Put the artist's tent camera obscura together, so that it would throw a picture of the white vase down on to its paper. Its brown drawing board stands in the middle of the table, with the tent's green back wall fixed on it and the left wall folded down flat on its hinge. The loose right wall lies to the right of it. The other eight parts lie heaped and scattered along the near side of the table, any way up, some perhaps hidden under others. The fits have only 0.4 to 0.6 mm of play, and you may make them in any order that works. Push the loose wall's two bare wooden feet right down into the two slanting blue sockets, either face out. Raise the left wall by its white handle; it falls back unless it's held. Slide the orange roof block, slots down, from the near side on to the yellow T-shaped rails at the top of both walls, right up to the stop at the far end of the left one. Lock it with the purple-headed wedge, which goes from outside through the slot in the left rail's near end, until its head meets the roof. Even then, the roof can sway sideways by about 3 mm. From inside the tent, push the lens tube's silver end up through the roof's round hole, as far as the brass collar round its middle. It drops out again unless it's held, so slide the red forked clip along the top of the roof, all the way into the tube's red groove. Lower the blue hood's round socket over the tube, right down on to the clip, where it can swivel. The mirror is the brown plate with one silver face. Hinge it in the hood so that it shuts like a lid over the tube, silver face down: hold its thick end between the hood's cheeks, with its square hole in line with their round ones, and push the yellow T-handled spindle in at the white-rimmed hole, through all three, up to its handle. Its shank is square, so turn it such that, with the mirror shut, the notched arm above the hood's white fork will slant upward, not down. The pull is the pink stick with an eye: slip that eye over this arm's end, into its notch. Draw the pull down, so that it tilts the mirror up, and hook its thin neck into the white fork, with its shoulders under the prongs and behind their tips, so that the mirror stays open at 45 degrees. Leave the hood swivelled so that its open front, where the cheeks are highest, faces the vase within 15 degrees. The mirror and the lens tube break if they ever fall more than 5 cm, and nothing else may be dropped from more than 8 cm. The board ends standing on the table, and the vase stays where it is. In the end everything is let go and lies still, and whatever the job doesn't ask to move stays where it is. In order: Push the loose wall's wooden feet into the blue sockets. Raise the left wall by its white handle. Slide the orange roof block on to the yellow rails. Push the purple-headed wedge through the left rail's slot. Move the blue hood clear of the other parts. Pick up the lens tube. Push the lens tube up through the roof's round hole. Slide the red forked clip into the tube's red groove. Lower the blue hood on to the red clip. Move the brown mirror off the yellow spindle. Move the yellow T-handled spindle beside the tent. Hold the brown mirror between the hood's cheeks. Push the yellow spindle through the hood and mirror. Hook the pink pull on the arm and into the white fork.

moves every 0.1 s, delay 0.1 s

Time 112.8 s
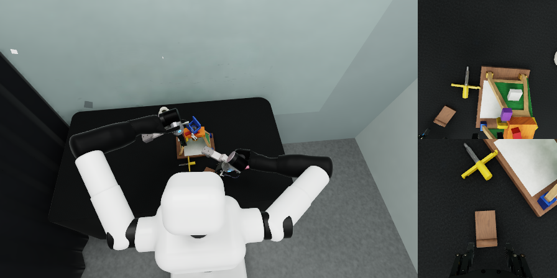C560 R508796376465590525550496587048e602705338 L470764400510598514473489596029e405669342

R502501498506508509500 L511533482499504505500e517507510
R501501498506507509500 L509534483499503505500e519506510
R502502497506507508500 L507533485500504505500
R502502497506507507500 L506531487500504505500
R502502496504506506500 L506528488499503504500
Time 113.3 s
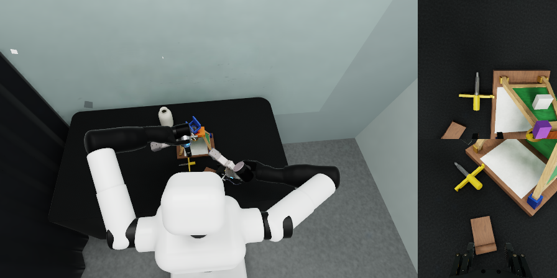C560 R507795376455580540561495579048e608709331 L475779393503599514480487597029e412673347

R502502497503504505500 L505522491499502503500
R502501499502502503500 L502513495
R503501499502503503500 L501511496500501502500
R502500500503504504500 L501511497501502503500e512501503
R502502498502504504500 L501512496500502503500e513501503
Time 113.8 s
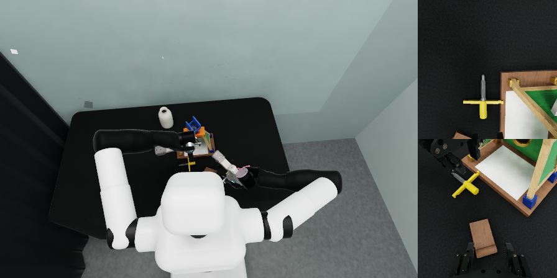C560 R508795376451573548566495575048e610711327 L477788390499599514484486598029e416678350

R501502498502503503500 L501509498500502503500
R502501499502503503500 L500508499
R502501499502503503500 L501509497500502502500
R502501499502503502500 L500509498500502503500
R502501498501502502500 L501508498500501503500
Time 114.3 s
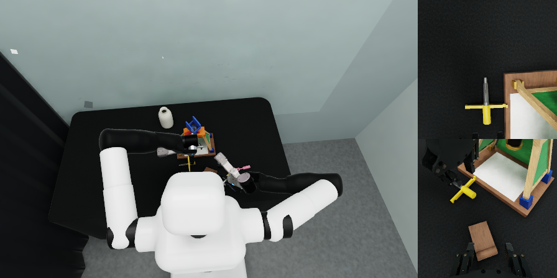C560 R508795376449568554570497571048e611713325 L477792389496599514487486598029e420679351

R501500499505505507500 L500505499
R501500500509510511500 L500502499
R503505496504507507500
R501506495
hold
